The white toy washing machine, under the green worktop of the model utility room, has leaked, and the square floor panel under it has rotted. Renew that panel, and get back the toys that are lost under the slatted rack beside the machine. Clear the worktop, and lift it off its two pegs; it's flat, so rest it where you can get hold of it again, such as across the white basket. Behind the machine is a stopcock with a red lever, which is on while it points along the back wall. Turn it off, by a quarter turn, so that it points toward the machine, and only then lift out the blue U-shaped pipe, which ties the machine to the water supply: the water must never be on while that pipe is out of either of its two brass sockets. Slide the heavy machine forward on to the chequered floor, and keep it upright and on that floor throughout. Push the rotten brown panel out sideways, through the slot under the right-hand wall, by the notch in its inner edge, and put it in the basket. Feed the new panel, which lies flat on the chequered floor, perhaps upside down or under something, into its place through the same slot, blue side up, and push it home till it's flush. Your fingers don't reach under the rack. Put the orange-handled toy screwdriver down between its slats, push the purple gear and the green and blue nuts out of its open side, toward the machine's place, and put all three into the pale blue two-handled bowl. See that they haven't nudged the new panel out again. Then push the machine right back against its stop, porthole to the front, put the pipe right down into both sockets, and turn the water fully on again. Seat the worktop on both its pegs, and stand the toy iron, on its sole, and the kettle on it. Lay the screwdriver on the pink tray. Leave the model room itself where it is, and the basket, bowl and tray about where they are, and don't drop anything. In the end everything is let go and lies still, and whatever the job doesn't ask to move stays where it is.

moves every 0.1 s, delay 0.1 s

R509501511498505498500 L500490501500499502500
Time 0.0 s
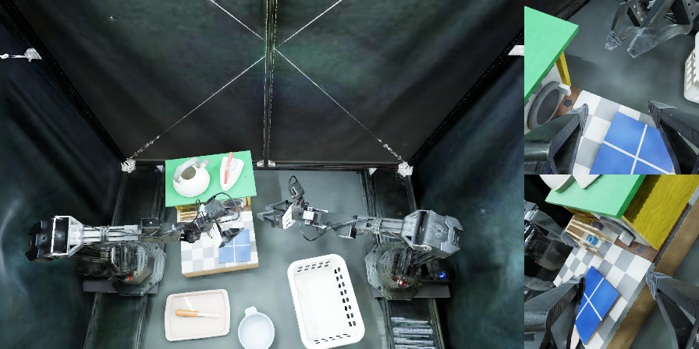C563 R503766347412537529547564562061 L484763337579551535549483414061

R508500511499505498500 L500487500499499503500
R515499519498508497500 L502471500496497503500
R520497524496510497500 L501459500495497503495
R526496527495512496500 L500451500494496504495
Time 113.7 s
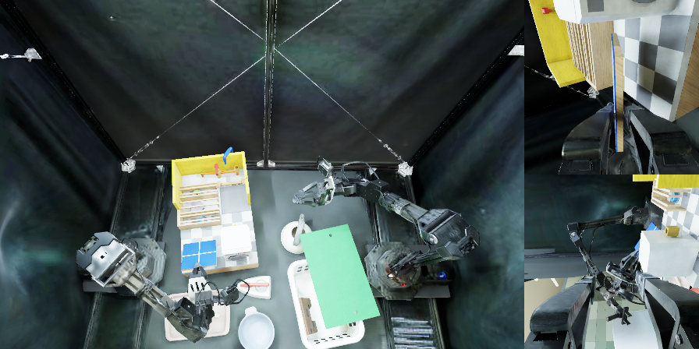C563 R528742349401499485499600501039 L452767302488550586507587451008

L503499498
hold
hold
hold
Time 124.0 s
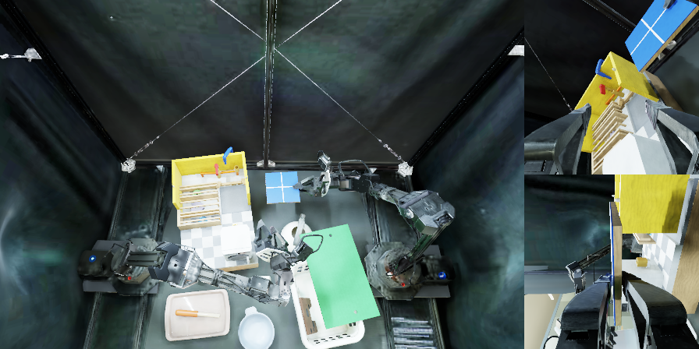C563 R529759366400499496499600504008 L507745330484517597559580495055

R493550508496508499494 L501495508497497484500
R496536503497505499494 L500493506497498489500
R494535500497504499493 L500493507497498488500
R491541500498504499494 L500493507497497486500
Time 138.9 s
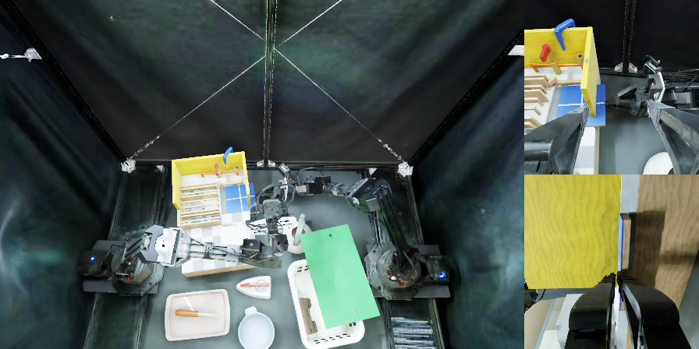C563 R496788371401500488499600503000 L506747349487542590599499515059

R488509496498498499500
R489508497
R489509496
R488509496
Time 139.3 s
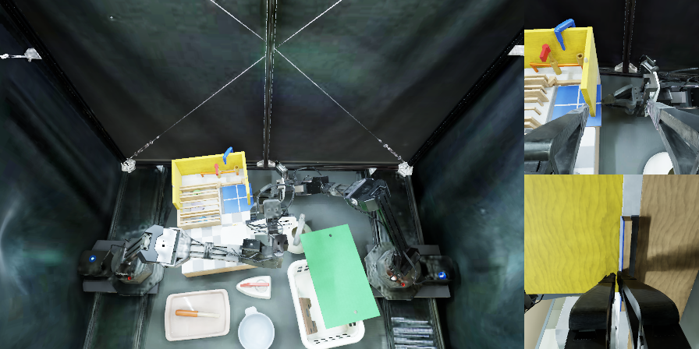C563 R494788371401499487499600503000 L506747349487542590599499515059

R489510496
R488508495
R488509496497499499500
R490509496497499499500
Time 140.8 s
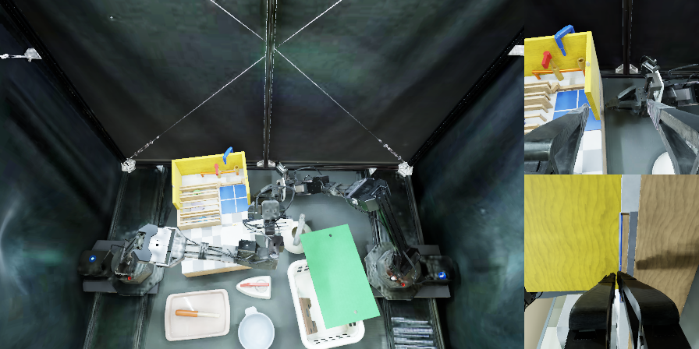C563 R496787371401500486499600501000 L504746348492540592600505507059

R537480507 L494496488503513507500
R524485504 L497498492502509505500
R521483498500500498514 L496498493503509505495
R521478492502499496509 L496497491503511507495
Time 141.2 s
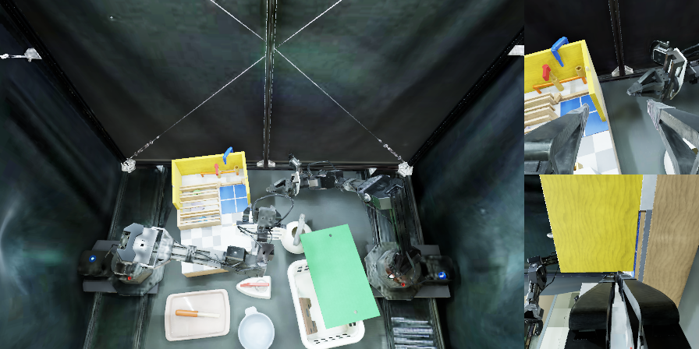C563 R508781373401499487499600503002 L502744345502536593599512493059

R524471490503499496506 L495496489503512508500
R518481495502500497500 L497499490502509505500
R515485490503500494515 L497500491503509505500
R513483481505499492515 L496498491503510506500
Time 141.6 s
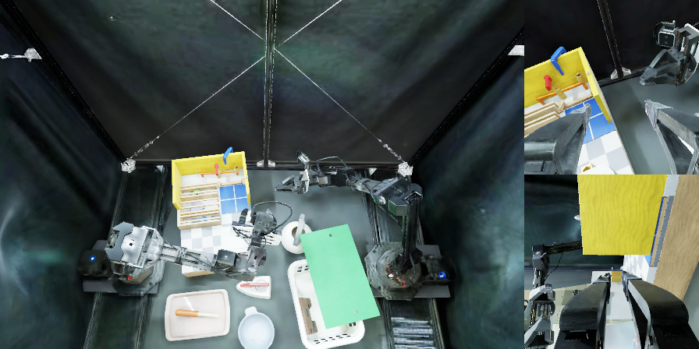C563 R515771370401504486503600508012 L501743342510534594597519482055

R515478475508499490509 L495498490503512507500
R510486482505500493500 L497499491502509505500
R508491479506499492510 L497500491503510506500
R508492471508498490510 L495499490504512508500
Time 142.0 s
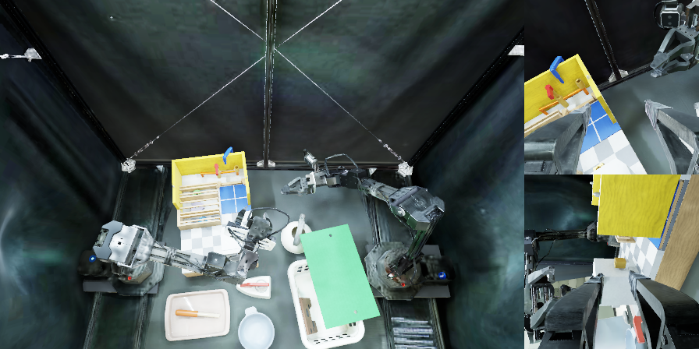C563 R519764364402512486510598517024 L499741340518532593593525473055

R506491469509497490506 L495499489504512508500
R503496464510496490500 L495499487504513508495
R502502462511495489500 L494499486504514509495
R501504468508496491500 L495500488503512508500
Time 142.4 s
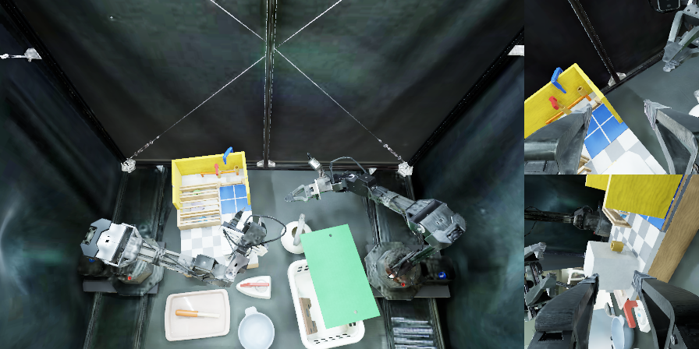C563 R523759353405526485520593532034 L496740336530530591585535461052

R499507466509495491500 L495500488503513508500
R499508464511495490500 L495501487504514509500
R498509468509496491500 L496501489504512508500
R497509467509496491500 L496501488503512508500
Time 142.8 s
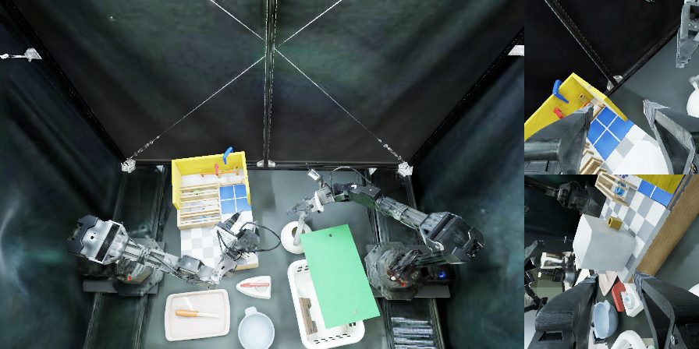C563 R523758341409537484526584547034 L494738333541530586574544450050

R498509465510496490500 L495502487504514509500
R497510468509496491500 L496502488503512508500
R495510467510495491500 L496503487503513508494
R495513465511495490500 L496503485504514509494
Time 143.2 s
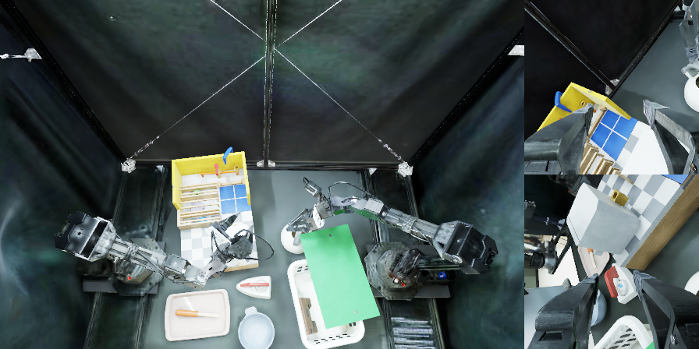C563 R524759329413547485530575559034 L491736330551530581562552442049

R493511468510495492500 L496503487503512508500
R490512467511494492500 L497503486503512508500
R488514467512495491500 L496504486503513509500
R486511469512495493500 L496505487503512509500
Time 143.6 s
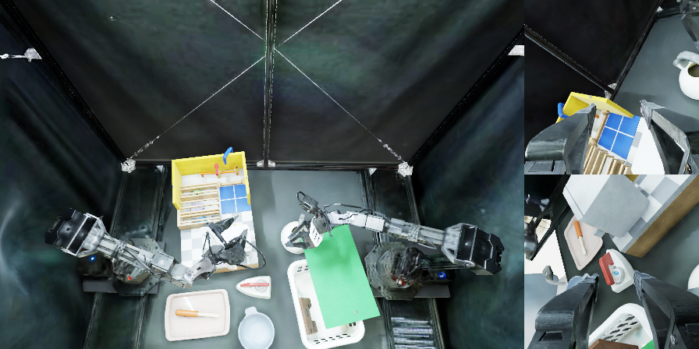C563 R523761317419557486533563570034 L489734326559531574548560436045

R480508469513494495500 L496504487503512508500
R476508471514494495500 L496505486503513509500
R475510470514493495500 L497506486503512509500
R471512469514492495500 L497506486502512509495
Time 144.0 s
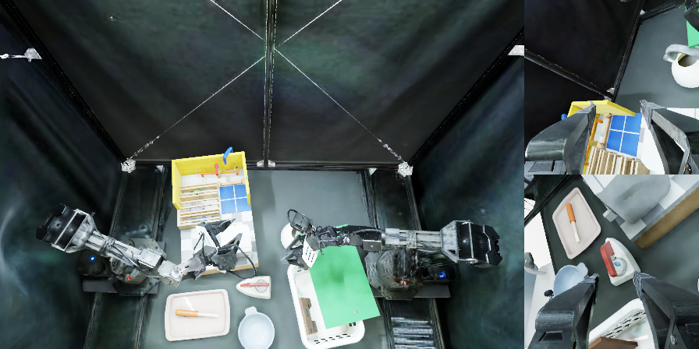C563 R519763306424565489532550580034 L486732323567534566533567433045

R467513471513492496500 L497506486502512509495
R465514469513492497500 L497505485502513509500
R473510478509494499500 L499508488501509506500
R472511477509494499500 L500509488501508507500
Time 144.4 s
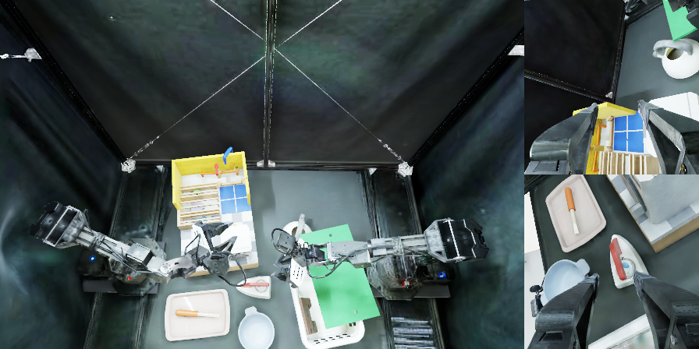C563 R511766296429570492527537589034 L483731320573537558518571432040

R467513477509495498500 L499508487503510508500
R463514471510493498500 L498506485503512509500
R472511476507494499500 L499508487501509507500
R471512478507495499500 L499508488501508507500
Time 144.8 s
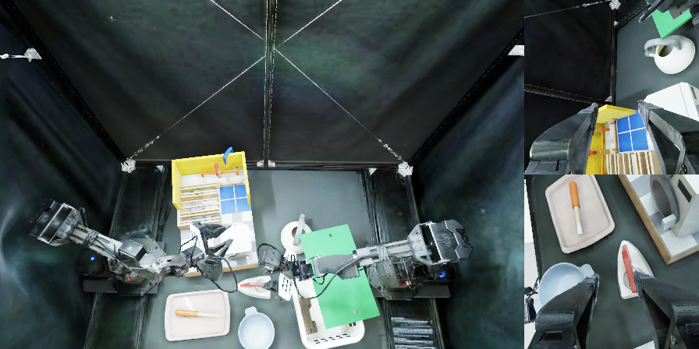C563 R502769289431572495521526594034 L481730317576540551505575434040

R465514478507495500500 L499508487502510508500
R461517473508494500500 L498508485502512509500
R470514478506495500500 L500508487501508507500
R469513480505496500500 L503509491500504505500
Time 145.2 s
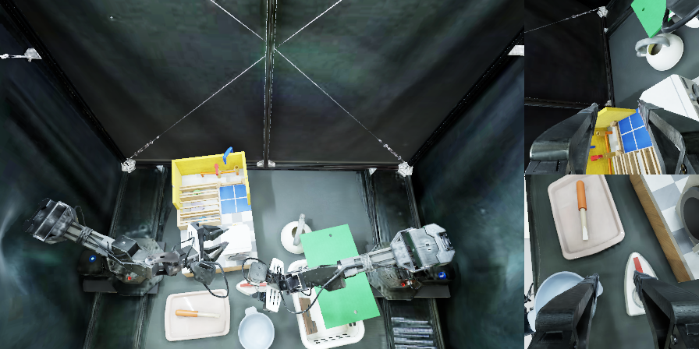C563 R493772283432573498516517597034 L479729315579544543493577436040

R464515480505497501500 L505510493499502503500
R459518478505496501500 L505508494
R469514481504497501500 L505508495
R469514484503497502500 L505509495
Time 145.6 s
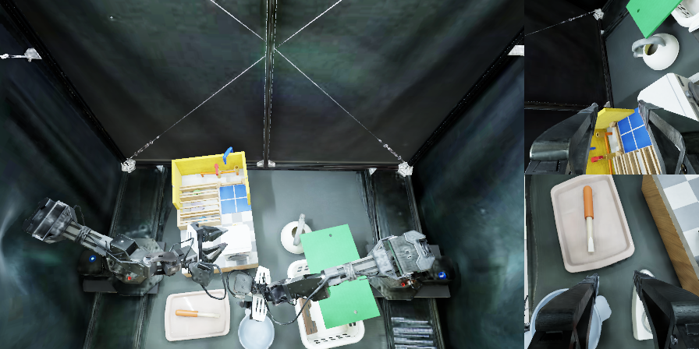C563 R483776278432573501512510599034 L479729314579545542490576436040

R463515484503497503500 L505508495
R457518483503497503500 L504506497
R468514485503498503500 L502503498
R469515485503498503500
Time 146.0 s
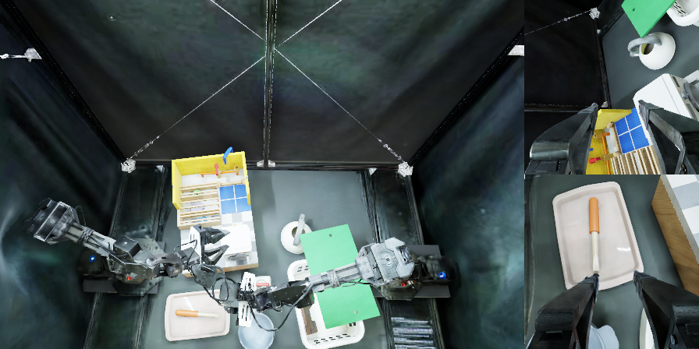C563 R472781276430572502509506599034 L480731313578546541488576436040

R464516484503497503500
R459517483503497504500
R469513487502498503500
R471516486501498503500
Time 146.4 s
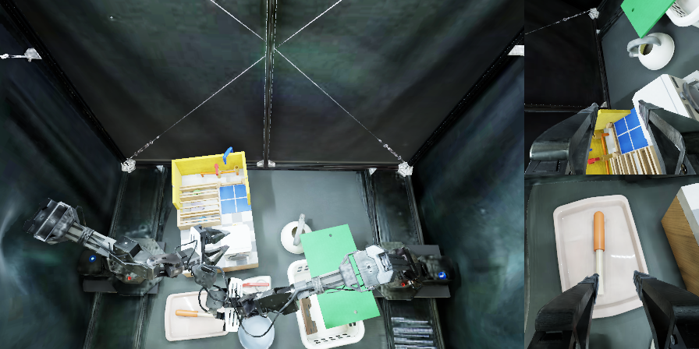C563 R461785273429570504507501600034 L480731313578546541488576436040

R469517485501498503500
R470520486501498502500
R473517487
R481511488
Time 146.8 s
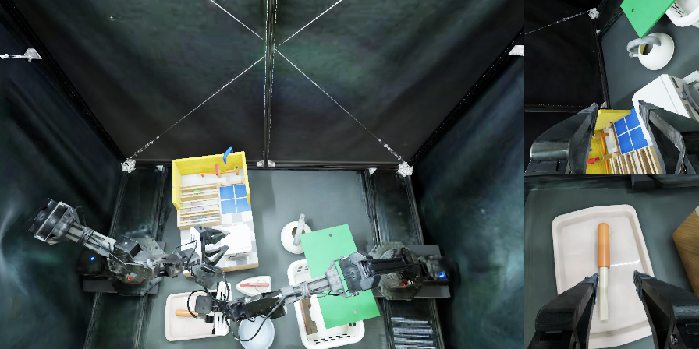C563 R453790271428569505506499600034 L480731313578546541488576436040

R485510489
R487510490
R488511490
R489509491
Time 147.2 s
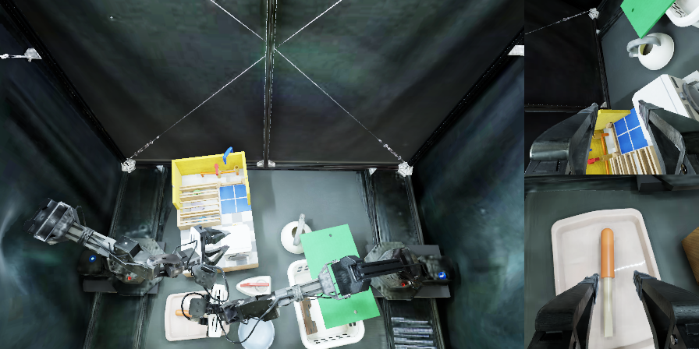C563 R448794270428569505505499600034 L480731313578546541488576436040

R489507491500499502500
R490507491
R490507491
R491507490
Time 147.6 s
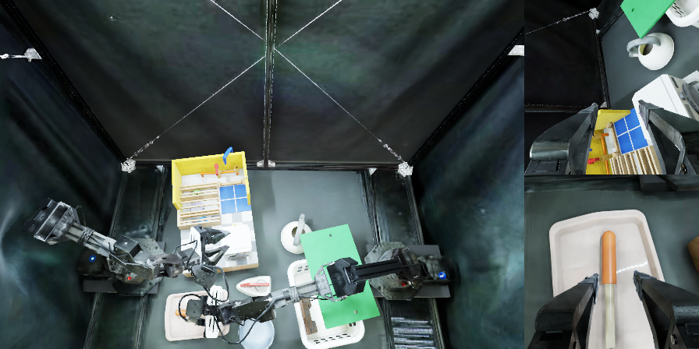C563 R445797270428569505505498600034 L480731313578546541488576436040

R493505491
R495502492
R496500491498499502500
R496500491
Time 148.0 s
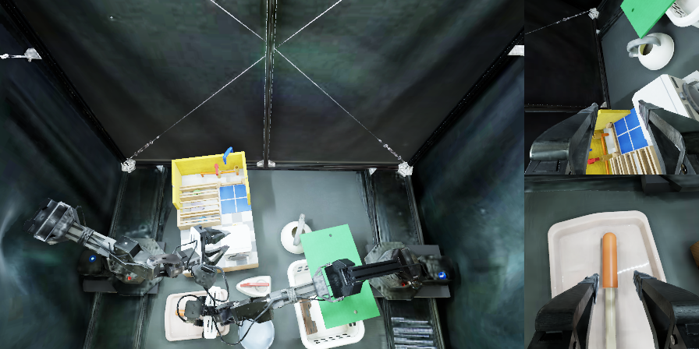C563 R444798269428569505505498600034 L480731313578546541488576436040

R496500491
R496500491
R498501493
R498499495
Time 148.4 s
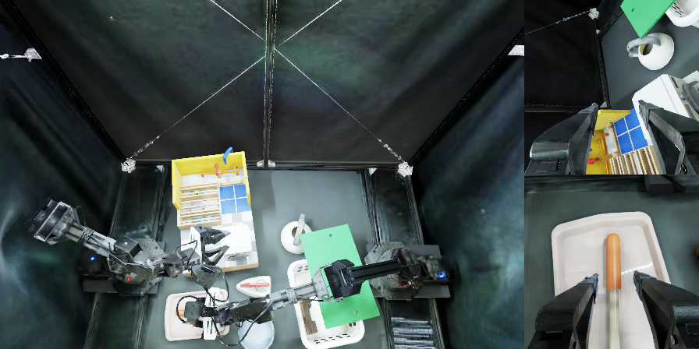C563 R444798268427568504505499600034 L480731313578546541488576436040

R499501498
hold
hold
hold
